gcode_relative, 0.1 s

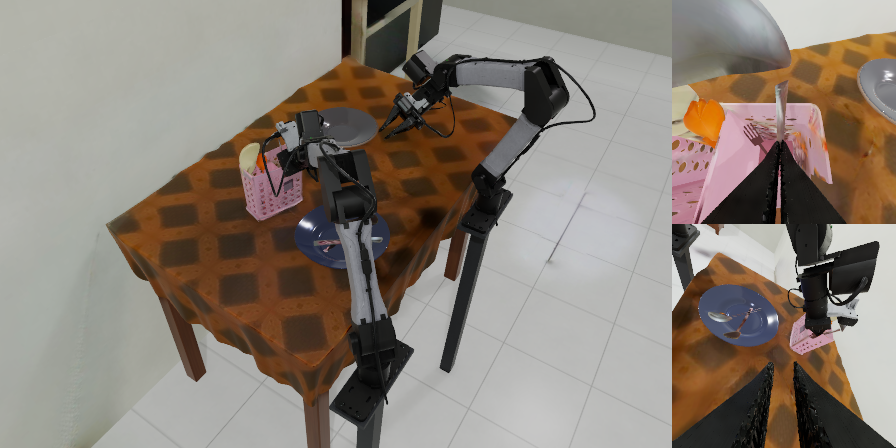R 275 -204 220, 38 80 -46, 85 -10 52, 23. L 495 -59 126, 74 -27 -62, -34 -94 1, 3. Camera -258 837 983, 40 -61 -68, -84 -55 0

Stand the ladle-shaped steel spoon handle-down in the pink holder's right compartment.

T1 G91 G1 X0.0 Y0.0 Z0.0 A0.0 B0.0 C0.0 S24.3
T2 G91 G1 X0.0 Y0.0 Z0.0 A0.0 B0.0 C0.0 S0.0
